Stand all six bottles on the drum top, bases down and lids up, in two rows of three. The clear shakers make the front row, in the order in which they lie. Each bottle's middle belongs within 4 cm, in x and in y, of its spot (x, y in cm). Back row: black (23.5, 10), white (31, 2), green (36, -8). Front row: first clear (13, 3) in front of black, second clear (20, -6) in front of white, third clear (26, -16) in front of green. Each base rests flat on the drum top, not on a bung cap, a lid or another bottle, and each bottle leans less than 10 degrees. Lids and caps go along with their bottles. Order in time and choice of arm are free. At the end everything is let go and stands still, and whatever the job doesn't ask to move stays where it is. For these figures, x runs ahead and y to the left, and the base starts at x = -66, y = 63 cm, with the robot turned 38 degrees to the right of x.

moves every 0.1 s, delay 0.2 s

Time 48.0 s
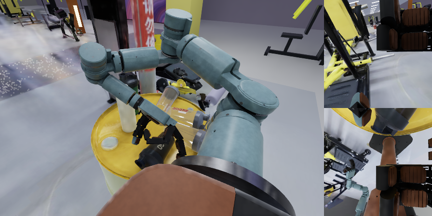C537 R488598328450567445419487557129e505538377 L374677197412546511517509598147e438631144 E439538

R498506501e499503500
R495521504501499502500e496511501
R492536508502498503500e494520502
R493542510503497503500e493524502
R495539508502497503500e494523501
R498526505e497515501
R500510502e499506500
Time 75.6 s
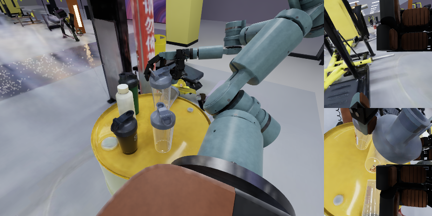C537 R500571392495591460582481446085e587513353 L374677197412546511517509598147e438631144 E439538

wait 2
R498513499498500502490e504509508
R493544493495501504490e509528524
R486564481492501503490e509541533
R485550476492499502490e505533526
R492519487495499501490e501515512
R498503497
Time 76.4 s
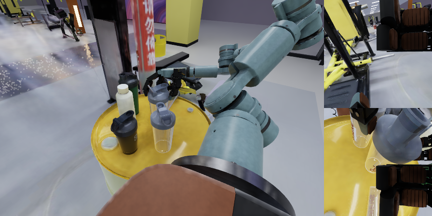C537 R496591388492589454582480446085e589522361 L374677197412546511517509598147e438631144 E439538

hold
hold
hold
R500500500500500501540
R500500500500500501540
R500500500500500500529
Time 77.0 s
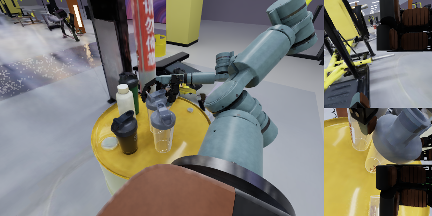C537 R495594385491587451582479448085e589525364 L374677197412546511517509598147e438631144 E439538

R500500500500500500505
hold
hold
hold
hold
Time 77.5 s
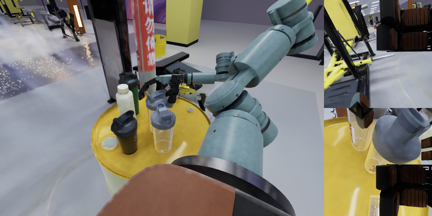C537 R495594385491587451582479447115e590526363 L374677197412546511517509598147e438631144 E439538

R503499505
R506498509
R507498511
R507497511
R504498507
R503498506
R504497507
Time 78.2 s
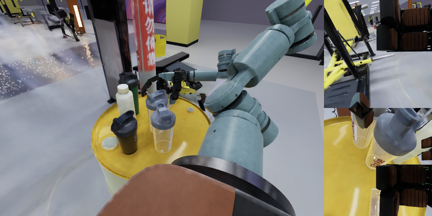C537 R498592390491587451582479447115e589525364 L374677197412546511517509598147e438631144 E439538

R504497507
R504495507
R505493508
R505492508
R505491508
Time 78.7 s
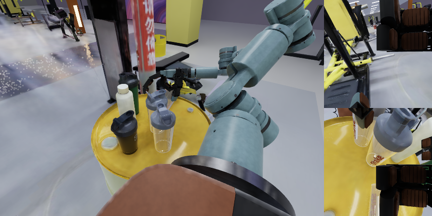C537 R500590393490586451583479448115e588524364 L374677197412546511517509598147e438631144 E439538

R505490508
R505490508
R503495505
hold
hold
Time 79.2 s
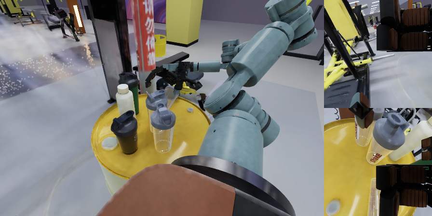C537 R502585397490586451583479448115e587522363 L374677197412546511517509598147e438631144 E439538

hold
R500501501502499500500e500500500
R501504504505499499500e499500501
R502507507508500498500e499501502
R503511511511499498500e499503503
R503514515514498498500e498505506
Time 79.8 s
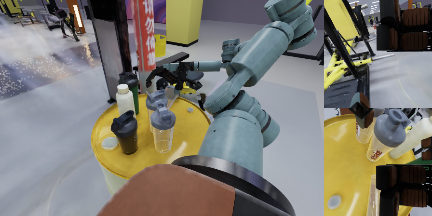C537 R503586399492589456583481447115e587523364 L374677197412546511517509598147e438631144 E439538

R504515518517498497500e498505506
R505516521519499497500e498505506
R505516523521498497500e498506507
R506516524521498496500e498506507
R506515525522498496500e497506507
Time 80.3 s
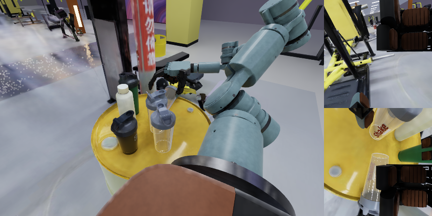C537 R505594409498599488584495445115e586525366 L374677197412546511517509598147e438631144 E439538

R506513525522498496500e497506507
R506512524521498496500e497507507
R505510523520498496500e498507507
R504508522519498496500e498506506
R504506519518498497500e497506506
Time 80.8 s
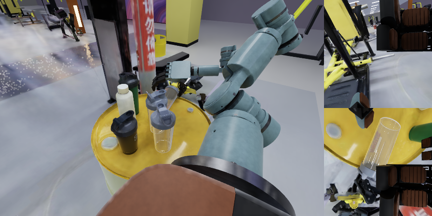C537 R509601423505595531586511450115e585528370 L374677197412546511517509598147e438631144 E439538

R504504516515498497500e498505505
R503503513511498497500e498504504
R501502510509499499500e499504503
R501501505505499499500e499502502
Re500500501
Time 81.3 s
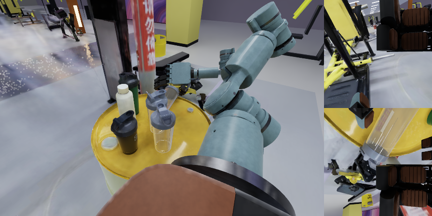C537 R511604433509581558589520458115e584531372 L374677197412546511517509598147e438631144 E439538

hold
hold
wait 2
R498510503e498507506
R493533507e491523517
R490550506e486534523
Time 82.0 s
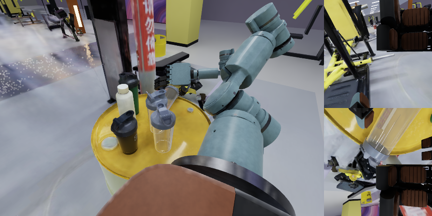C537 R511605434509580560589520459115e583532374 L374677197412546511517509598147e438631144 E439538

R492542502e488529518
R496519499e494513507
R499504499
hold
hold
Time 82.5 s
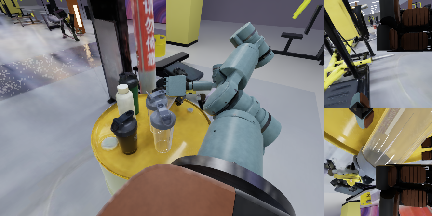C537 R507622435509580560589520460115e579543381 L374677197412546511517509598147e438631144 E439538

hold
R500499500500500500460
R500499500500500500460
R500500500500500500460
R500500500500500500460
R500499500500500500460
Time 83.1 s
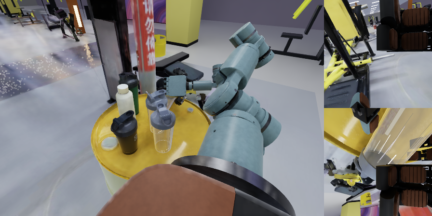C537 R507622435509580560589520460077e579543381 L374677197412546511517509598147e438631144 E439538

R500500500500500500460
R496489501500501502460e502496497
R486460500497503507490e509484490
R477431496496503511490e515474481
R476418490496502512490e518471475
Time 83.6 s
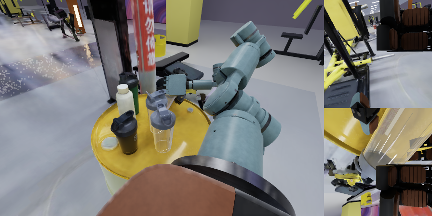C537 R506617436508581558588522458076e580541379 L374677197412546511517509598147e438631144 E439538

R481426485497501510490e517475474
R490451488499500506490e511484482
R497481495e504494493
R500497500
hold
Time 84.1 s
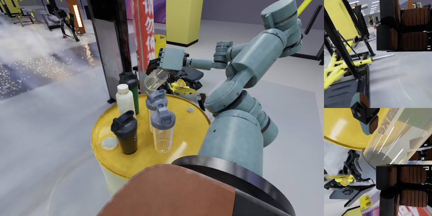C537 R496585430495585552582533454076e587530369 L374677197412546511517509598147e438631144 E439538

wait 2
R499499501502499500490e500501501
R498497505508497499490e498502503
R497495508514495498490e496504506
R496493511520492498490e495507509
R494491513525490498490e493509512
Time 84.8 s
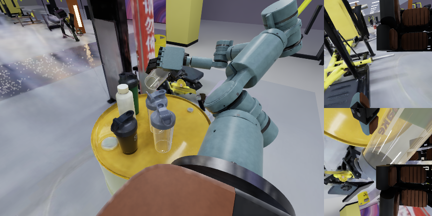C537 R496583432495580560584536459076e587530370 L374677197412546511517509598147e438631144 E439538

R493490513529489498490e491511513
R494490511531487499490e490513514
R494491508532486499490e489515515
R495494505533486499490e489516514
R497496501532486500490e488517514
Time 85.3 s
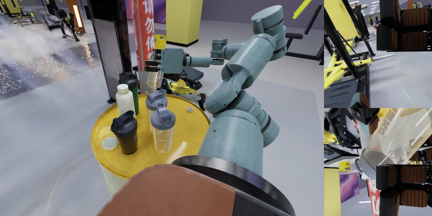C537 R493577438479538590589545502076e582536376 L374677197412546511517509598147e438631144 E439538

R500499497530485501490e488517513
R503502494528485502490e488518513
R505506492525487502490e489518511
R506508489521488502490e490516509
R508508488518488503490e490516508
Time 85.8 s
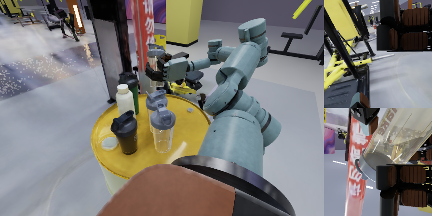C537 R493576436453481586581530551076e576545383 L374677197412546511517509598147e438631144 E439538

R509509489514490502490e491515507
R508508491511492502490e494511504
R506506493508494502490e495509503
R503505496503497501490e498504501
R501501498e500501500
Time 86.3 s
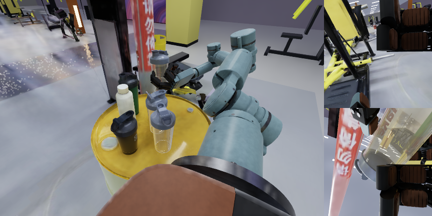C537 R497579430440455566567515572075e572552387 L374677197412546511517509598147e438631144 E439538

hold
hold
hold
hold
R498508500502500500490e498505501
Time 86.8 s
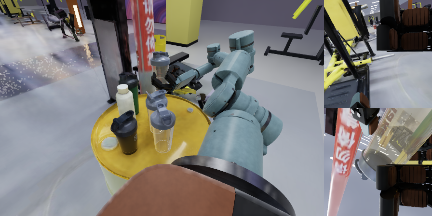C537 R497580430439454564566515574075e570555387 L374677197412546511517509598147e438631144 E439538

R494527501504499501490e490521505
R490546499505498503490e481539508
R488556494505498504490e477546506
R491557491503499502490e480543501
R495540492e487530499
R498515496e495512499
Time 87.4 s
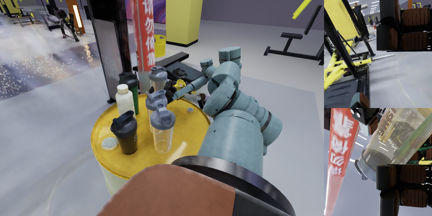C537 R494601428439445558563510577075e564568389 L374677197412546511517509598147e438631144 E439538

R499502499
hold
hold
hold
R500500500500500501535
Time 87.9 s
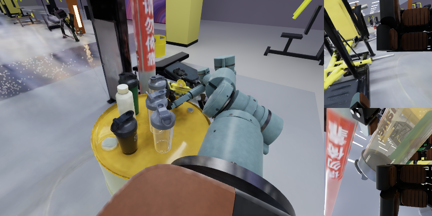C537 R493608426439446558563511577075e561574389 L374677197412546511517509598147e438631144 E439538

R500500500500500501535
R500499500500500500526
hold
hold
hold
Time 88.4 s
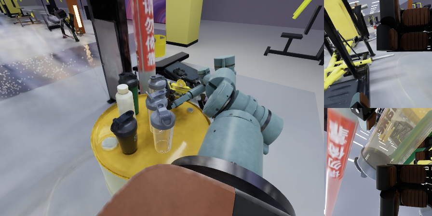C537 R493608426439445558563511577098e561574389 L374677197412546511517509598147e438631144 E439538

hold
R504499497
R508498494
R508499494
R507499494
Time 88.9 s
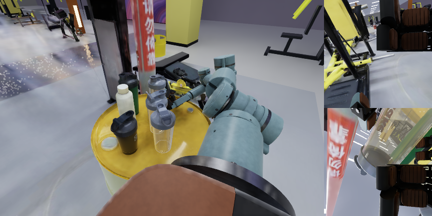C537 R494607425440445558563512577098e562573389 L374677197412546511517509598147e438631144 E439538

R507498494
R507498495
R505498496
R506495495
R508492493
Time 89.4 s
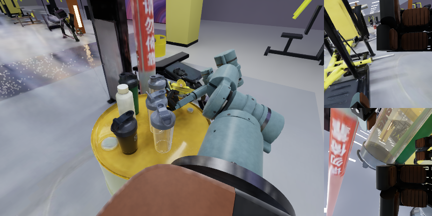C537 R497606422440445558563511577098e566568388 L374677197412546511517509598147e438631144 E439538

R506494495
R505494496
R506491495
R505493496
R502497499
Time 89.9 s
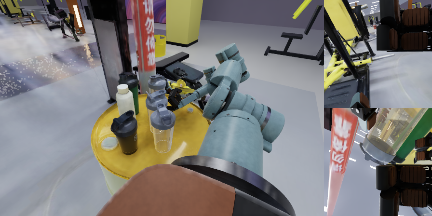C537 R500602420440445558563511577098e569562388 L374677197412546511517509598147e438631144 E439538

hold
hold
hold
hold
hold
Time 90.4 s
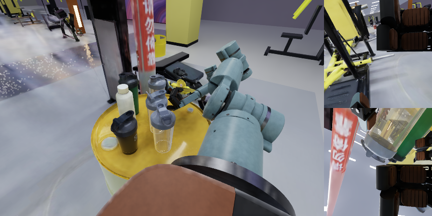C537 R501601419440445558563511577098e570560387 L374677197412546511517509598147e438631144 E439538

hold
hold
hold
hold
hold
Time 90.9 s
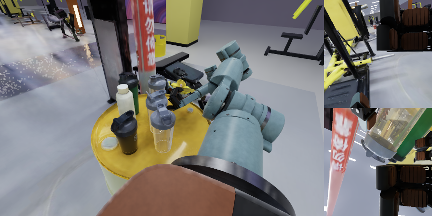C537 R501601419440445558563511577098e570560387 L374677197412546511517509598147e438631144 E439538

hold
hold
hold
hold
hold
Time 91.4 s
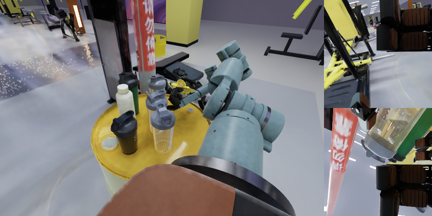C537 R501601419440445558563511577098e570560387 L374677197412546511517509598147e438631144 E439538

done
